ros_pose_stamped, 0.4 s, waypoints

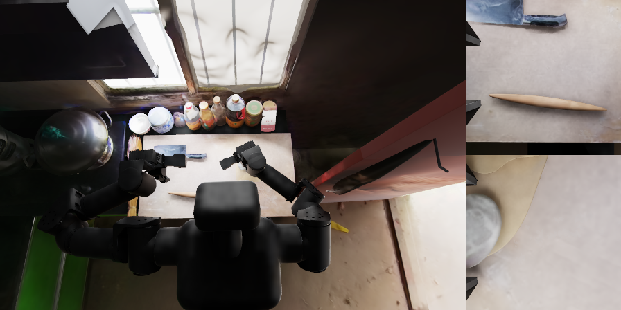R 377 -70 19, 0 0 -100, 91 42 0, 88. L 279 266 258, 0 -10 -100, -100 -1 0, 56. Camera 39 -22 1264, 29 1 -96, -2 -100 -1
right_pose: {position: {x: 0.3767, y: -0.0698, z: 0.0190}, orientation: {x: 0.537, y: 0.844, z: 0.001, w: 0.001}}
right_gripper: {position: 0.0882}
left_pose: {position: {x: 0.2790, y: 0.2662, z: 0.2578}, orientation: {x: 0.709, y: -0.703, z: 0.035, w: 0.035}}
left_gripper: {position: 0.0556}

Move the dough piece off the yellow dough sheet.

right_pose: {position: {x: 0.3762, y: -0.0696, z: 0.0184}, orientation: {x: 0.536, y: 0.844, z: 0.003, w: 0.004}}
right_gripper: {position: 0.0795}
left_pose: {position: {x: 0.2785, y: 0.2667, z: 0.2585}, orientation: {x: 0.708, y: -0.704, z: 0.034, w: 0.036}}
left_gripper: {position: 0.0544}
